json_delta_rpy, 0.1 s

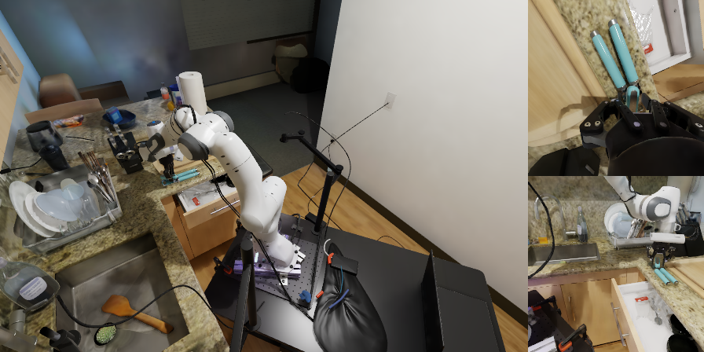R 639 -185 193, 0 1 -100, -48 88 1, 50. Camera -231 586 1134, 28 -69 -67, -93 -37 0

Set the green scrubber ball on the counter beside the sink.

{"arm": {"position": {"x": -2.5, "y": 7.6, "z": 15.1}, "rotation": {"roll": 0.3, "pitch": -0.3, "yaw": 0.9}}}
